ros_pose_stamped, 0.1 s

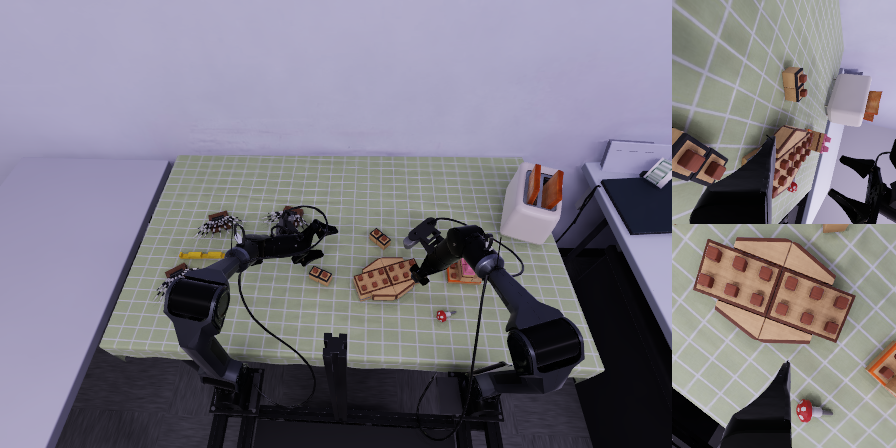R 281 -191 136, 22 15 -96, 66 -75 3, 91. L 353 85 139, 41 -76 -50, 25 -43 87, 91. Camera -195 18 1016, 57 4 -82, 3 -100 -2
right_pose: {position: {x: 0.2813, y: -0.1911, z: 0.1364}, orientation: {x: -0.927, y: -0.350, z: -0.129, w: 0.034}}
right_gripper: {position: 0.0907}
left_pose: {position: {x: 0.3532, y: 0.0851, z: 0.1393}, orientation: {x: 0.838, y: 0.216, z: 0.119, w: 0.486}}
left_gripper: {position: 0.0906}

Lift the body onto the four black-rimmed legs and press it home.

right_pose: {position: {x: 0.2762, y: -0.1647, z: 0.1313}, orientation: {x: -0.950, y: -0.271, z: -0.148, w: 0.033}}
right_gripper: {position: 0.0912}
left_pose: {position: {x: 0.3531, y: 0.0850, z: 0.1393}, orientation: {x: 0.838, y: 0.217, z: 0.118, w: 0.486}}
left_gripper: {position: 0.0908}
